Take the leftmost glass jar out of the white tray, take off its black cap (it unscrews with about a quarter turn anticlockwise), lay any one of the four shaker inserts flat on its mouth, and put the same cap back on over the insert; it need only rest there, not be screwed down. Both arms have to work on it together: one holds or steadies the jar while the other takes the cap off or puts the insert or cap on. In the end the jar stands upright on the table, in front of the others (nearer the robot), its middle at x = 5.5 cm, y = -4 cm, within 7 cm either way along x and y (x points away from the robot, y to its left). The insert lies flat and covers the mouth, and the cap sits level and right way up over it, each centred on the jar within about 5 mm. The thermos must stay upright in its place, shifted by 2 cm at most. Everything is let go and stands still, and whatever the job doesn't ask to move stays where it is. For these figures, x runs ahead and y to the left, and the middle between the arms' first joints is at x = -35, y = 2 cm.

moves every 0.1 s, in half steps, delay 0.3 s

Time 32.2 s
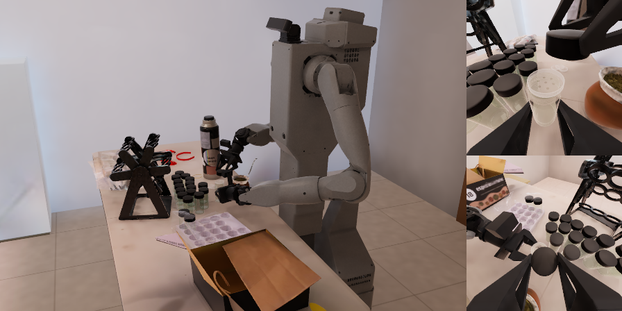C520 R486687707452552430417499556044e590671820 L484709704446529579583499556038e611666620

R493514492
R495510495
R497504497
hold
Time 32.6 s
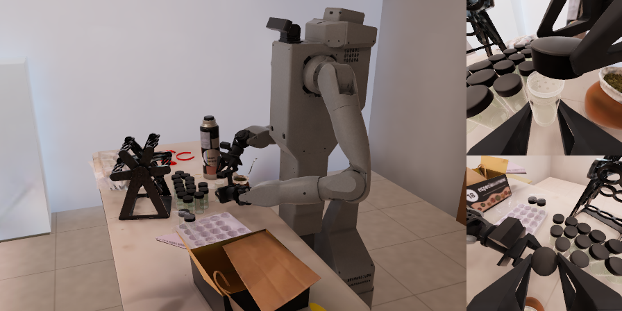C520 R486689703453553429417500555044e589673817 L484709704446529579583499556038e611666620

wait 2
R498502500
R498504498
R497508495
R495510495
R495512497
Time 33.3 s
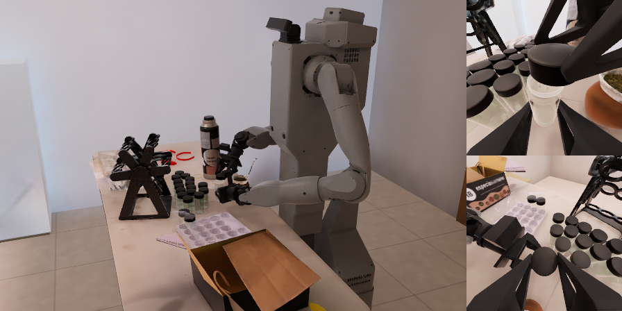C520 R485690702453553430417500556044e588674816 L484709704446529579583499556038e611666620

R497512497
R498512498
R500512500
R500514500
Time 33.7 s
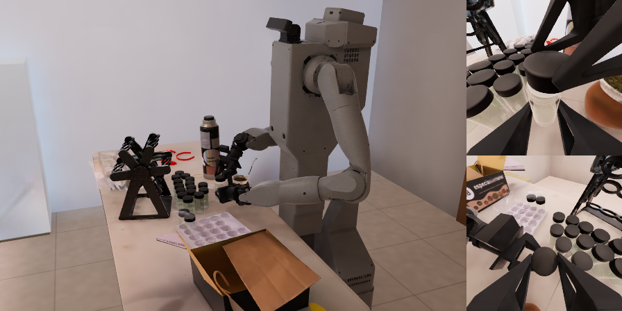C520 R484692702453553430417499556044e588674815 L484709704446529579583499556038e611666620

R500518500
R502518502
R504516501
R504510501
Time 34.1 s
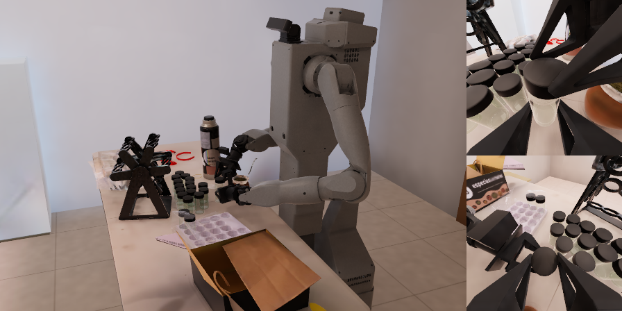C520 R484694701452553430417499556044e588674815 L484709704447530579583499556038e611666620

R502506500
hold
R504502501
hold
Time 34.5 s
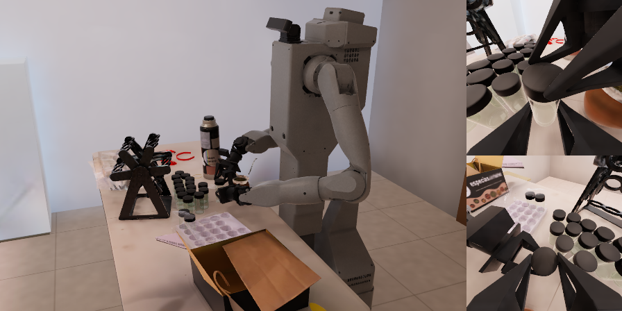C520 R484695701452553430417499556044e588674815 L484709704447530579583499556038e611666621

hold
R500500500500498500514
R500500500500498500514
R500500502500500500511
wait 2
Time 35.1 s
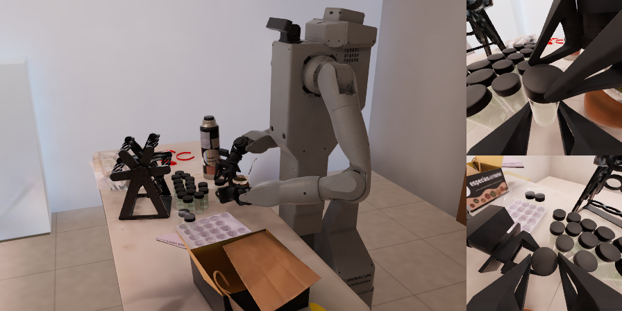C520 R484696701452553430417499556050e588674815 L484709704447530579583499556038e611666621

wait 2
R501494504 L500506500
R505488507 L500512500
R509478514 L500524500
R511468523 L502534502
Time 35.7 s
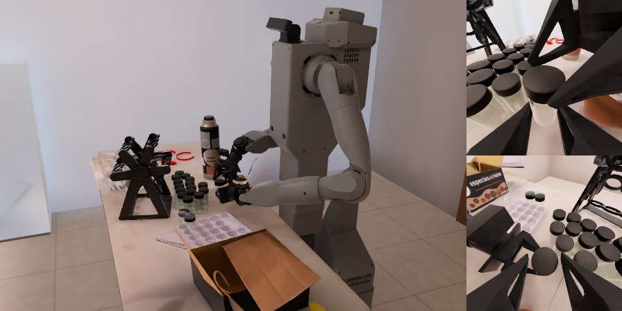C520 R484696701452553430417499556056e588674815 L484709704447529579583499556038e611666621

R508470528495500503500 L502534502
R505474532493498505500 L502528502
R503480533493498505500 L501518504
R499484534493500505500 L501510504
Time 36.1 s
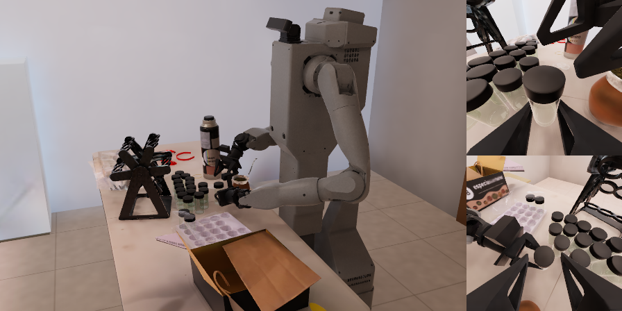C520 R485691704451552429417499556056e589673818 L483713703445529579582500557038e610667622

R501486525493500505500 L502506502500500502523
R502492517 L502504502500500502523
R505498507 L510500494500502500517
R501498504 L515498487
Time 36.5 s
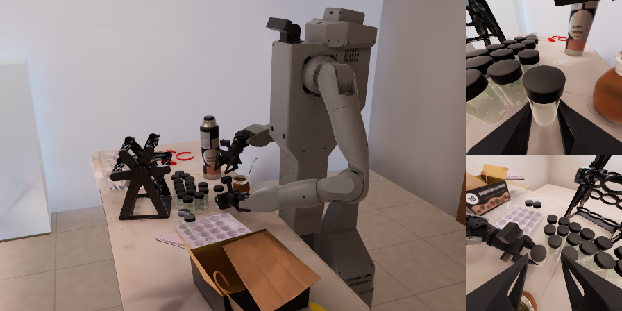C520 R484687710450546427417499556056e592670823 L483716703445529579582500557040e610667623

L528490467
L539484451
L541478441
L541474443
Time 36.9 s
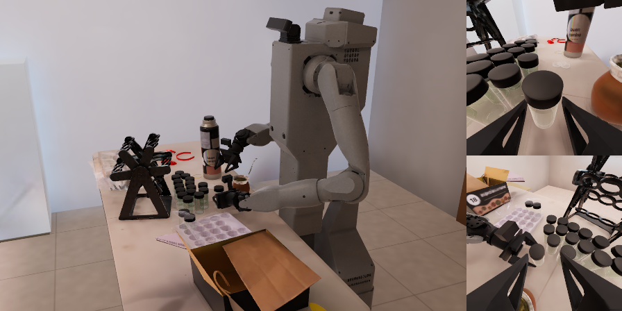C520 R485686712450546427417499556056e593669824 L484714703445527579582500557058e611666622

L532480464
L523492478
L515502489
L509504498
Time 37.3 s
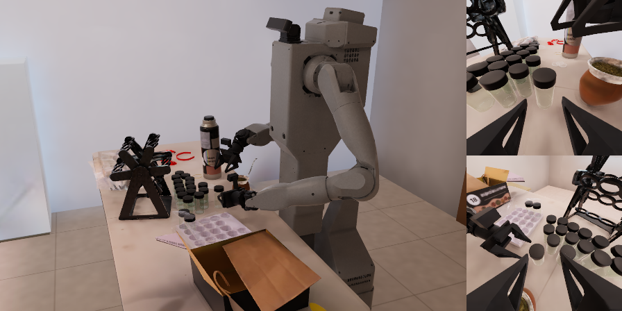C520 R485686712450546426417499556056e593669825 L489709694445527579582500557058e617661615

L506506499e507504506
L504504501
L504506499
L503504503
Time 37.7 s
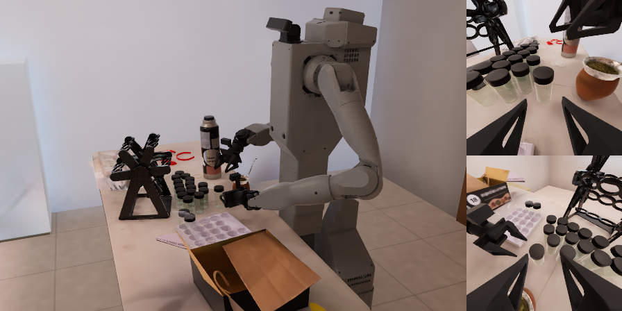C520 R485686712450546426417499556056e593669825 L491707691445528579582500557058e619658612

L503504503
hold
hold
hold
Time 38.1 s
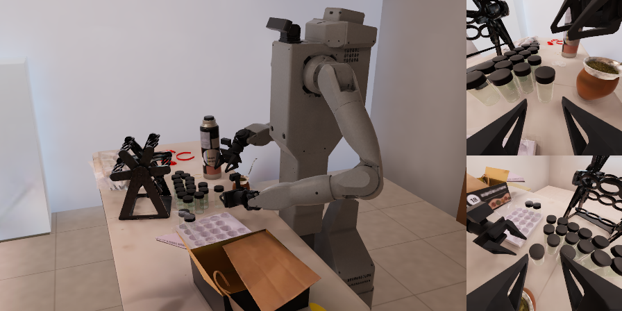C520 R485686712450546426417499556056e593669825 L491707690445528579582501557058e619659613

hold
hold
hold
hold
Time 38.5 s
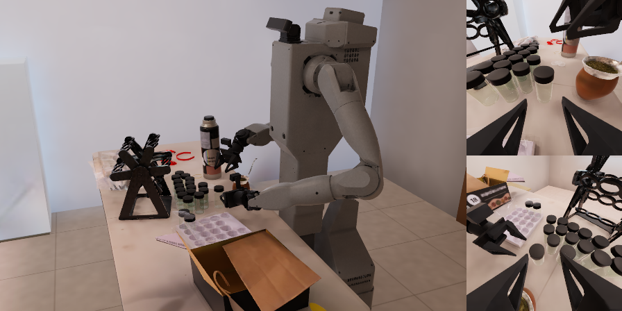C520 R485686712450546426417499556056e593669825 L491707690445528579582501557058e620659613

hold
hold
hold
hold
